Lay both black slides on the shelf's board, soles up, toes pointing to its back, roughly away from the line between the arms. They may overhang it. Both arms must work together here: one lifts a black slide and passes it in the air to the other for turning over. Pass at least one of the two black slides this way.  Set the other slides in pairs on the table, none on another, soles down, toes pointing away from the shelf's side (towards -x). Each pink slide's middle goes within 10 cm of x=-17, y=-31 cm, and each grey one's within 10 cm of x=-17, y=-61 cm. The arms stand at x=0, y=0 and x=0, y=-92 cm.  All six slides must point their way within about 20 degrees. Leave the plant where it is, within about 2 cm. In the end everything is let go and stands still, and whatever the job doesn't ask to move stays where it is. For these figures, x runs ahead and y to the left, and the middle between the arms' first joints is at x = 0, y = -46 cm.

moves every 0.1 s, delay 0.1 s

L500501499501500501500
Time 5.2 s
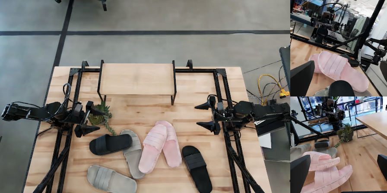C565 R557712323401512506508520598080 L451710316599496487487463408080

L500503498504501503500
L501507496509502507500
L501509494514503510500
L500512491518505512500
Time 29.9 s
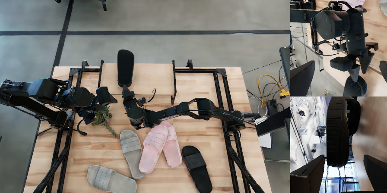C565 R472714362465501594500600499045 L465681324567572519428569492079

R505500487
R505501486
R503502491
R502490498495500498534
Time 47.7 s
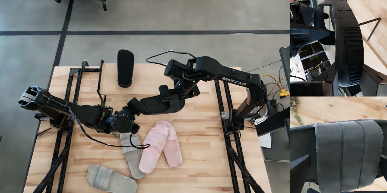C565 R526695336467594490590535527079 L497690328569542559455589490019

R518467505511500505500
R523467506513495506500
R526472506513491506500
R520483504509492504500
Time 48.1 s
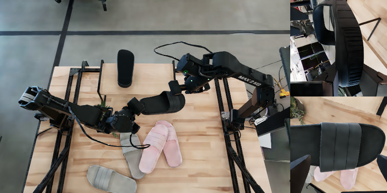C565 R534683338460592502586537535079 L497690328569542559455589490019

R511491502505496503500
R504497501
hold
hold
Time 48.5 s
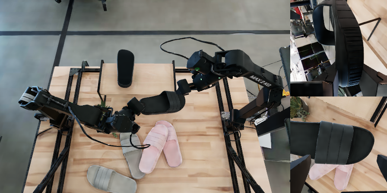C565 R538679338456590505582538542079 L497690328569542559455589490019

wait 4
L500499500490494492490
L500499500481489484490
L500500500470483475490
L500501500465480470490
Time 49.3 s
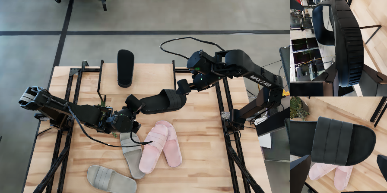C565 R538679338456590505582537542079 L497690329569542559470591470019

L500501500462478467490
L500501500461478467490
L499501501461478467490
L500501500461478467490
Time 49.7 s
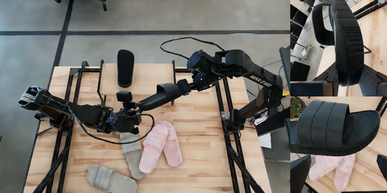C565 R538679338456590505582537542079 L497690329569541559524564427019

L500501500467482472490
L500501500474485477490
L500500500487492488490
L500500499496498497490
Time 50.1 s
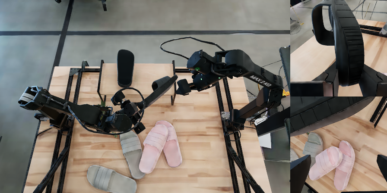C565 R538679338456590505582537542079 L497691329569541559558516420019

hold
hold
hold
hold
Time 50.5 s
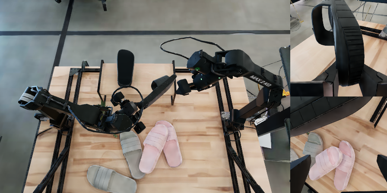C565 R538679338456590505582537542079 L497691328569541559559514421019

L501500501499499499490
L505501503497497496490
L509502506495494491490
L513503511493491487490
L515504514491489483490
L517505517488487479490
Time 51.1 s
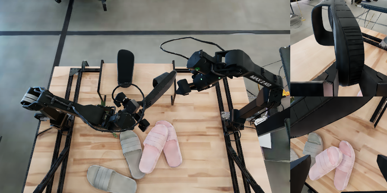C565 R538679338456590505582537542079 L501692331569536562567500426019

L517506521487485476490
L516507523486484474490
L514506526485484471490
L512507528485484470490
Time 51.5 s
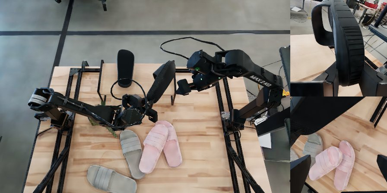C565 R538679338456590505582537542079 L508694339566525571574463444019

L509508530486484468490
L506510530486485468490
L502511531487486468490
L499511529487487468490
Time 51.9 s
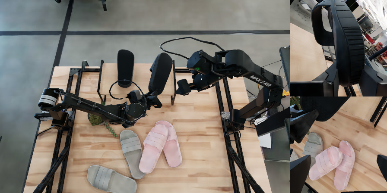C565 R538679338456590505582537542079 L511697351557513581558424471019

L496510528489487469490
L494509526490488471490
L492510524492490474490
L492509520493492477490
